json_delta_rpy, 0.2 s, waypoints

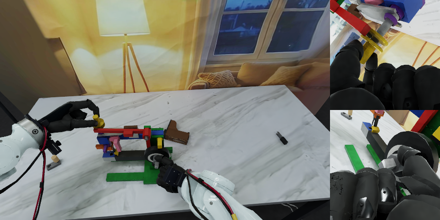R 389 22 161, 87 48 10, 2 -23 97, 22, tips 17 -129 201, 26 -146 198, -1 -111 118, 8 -116 107, 22 -114 97. L 461 200 304, 1 -97 -23, 99 3 -10, 16, tips -8 144 195, 0 156 186, -10 125 107, -2 127 93, 8 125 80. Camera 77 -4 704, 72 -1 -70, -4 -100 -2

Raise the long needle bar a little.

{"right": {"position": {"x": 3.9, "y": 0.0, "z": 0.0}, "grip": 0.00, "thumb": {"thumb_x": -0.5, "thumb_y": 0.0, "thumb_z": 0.2}, "index": {"index_x": -0.1, "index_y": -0.3, "index_z": 0.2}}, "left": {"position": {"x": 0.1, "y": -0.1, "z": 0.3}, "grip": 0.00, "thumb": {"thumb_x": -0.4, "thumb_y": 0.1, "thumb_z": 0.0}, "index": {"index_x": -0.4, "index_y": 0.9, "index_z": 0.6}, "little": {"little_x": -0.1, "little_y": 0.1, "little_z": -0.1}}}
